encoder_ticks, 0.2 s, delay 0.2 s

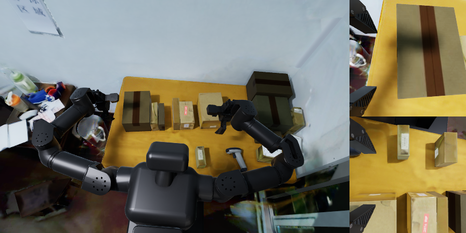R joints -88 -74 84 -123 -17 43 81, 411 -255 192, -3 20 -98, 99 13 0, 108. L joints -120 77 -126 -101 21 24 -62, 478 394 143, 22 -16 -96, -97 -11 -20, 108. Camera -137 -35 1259, 48 2 -88, 9 -100 2
1046,1210,3002,649,1852,2538,2973,108,683,2920,618,900,2285,2323,1348,108

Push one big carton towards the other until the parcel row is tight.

1046,1210,3002,649,1852,2538,2973,108,732,2931,602,1007,2284,2191,1414,108
